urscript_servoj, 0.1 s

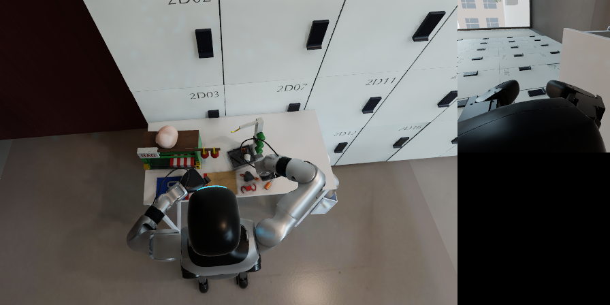R joints -101 -64 121 -11 -38 -27 41, 270 -252 146, 11 -96 -25, 0 25 -97, 32, tips -16 65 127, -16 105 125, -50 44 58. L joints -17 41 -39 -1 70 -14 -1, 272 97 19, 16 7 -99, 41 -91 0, 41, tips 11 59 124, 13 109 132, 46 41 54. Camera -126 -34 1085, 46 -1 -89, -7 -100 -2
servoj([-1.7702, -1.1224, 2.1124, -0.1944, -0.6683, -0.4729, 0.7097]) # right
rq_move(168) # right
set_thumb([-0.016, 0.065, 0.127]) # right
set_index([-0.016, 0.105, 0.125]) # right
set_middle([-0.050, 0.044, 0.058]) # right
servoj([-0.2918, 0.7215, -0.6807, -0.0228, 1.2235, -0.2492, -0.0244]) # left
rq_move(145) # left
set_thumb([0.011, 0.059, 0.124]) # left
set_index([0.013, 0.109, 0.132]) # left
set_middle([0.046, 0.041, 0.054]) # left

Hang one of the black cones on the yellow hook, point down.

rq_move(150) # right
servoj([-0.2817, 0.7404, -0.6595, -0.0724, 1.1874, -0.2485, -0.0574]) # left
rq_move(255) # left
